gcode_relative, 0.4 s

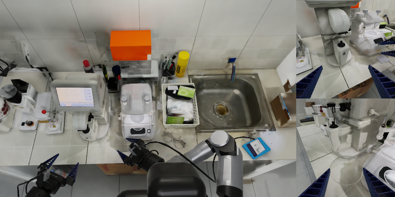R 329 167 126, 56 78 -26, 81 -58 1, 71. L 242 405 209, 88 -40 -25, -40 -91 2, 103. Camera 11 52 1196, 48 -2 -88, -2 -100 1

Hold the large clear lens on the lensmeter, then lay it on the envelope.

T1 G91 G1 X-3.6 Y-39.8 Z-41.0 A0.0 B0.0 C-3.5 S66.5
